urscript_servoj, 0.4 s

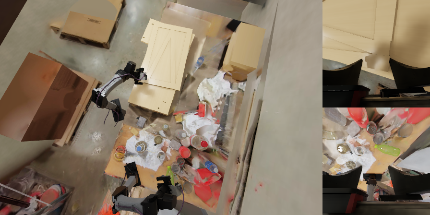R joints -11 86 109 -87 -6 -10, 277 -353 298, 47 2 -88, 1 -100 -2, 87. L joints 37 88 70 -36 30 58, 341 495 153, 70 -10 -71, -40 -88 -27, 87. Camera 362 9 1239, 5 16 -99, 95 -31 0
servoj([-0.1933, 1.4953, 1.9083, -1.5112, -0.1037, -0.1699]) # right
rq_move(0) # right
servoj([0.6451, 1.5412, 1.2151, -0.6353, 0.5276, 1.0148]) # left
rq_move(0) # left

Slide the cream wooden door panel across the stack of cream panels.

servoj([0.7922, 1.7209, 1.3996, -0.6032, 0.5712, 1.2396]) # left
